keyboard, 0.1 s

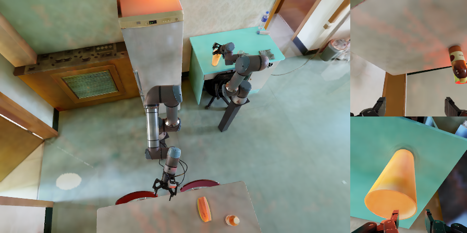R 420 1387 1496, -25 76 60, -88 9 -47, 43. L -78 1246 87, -25 50 -83, 96 0 -28, 88. Camera 1579, 0 88 47, 100 0 0

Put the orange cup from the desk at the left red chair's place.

R> a1 f5 w1 x3
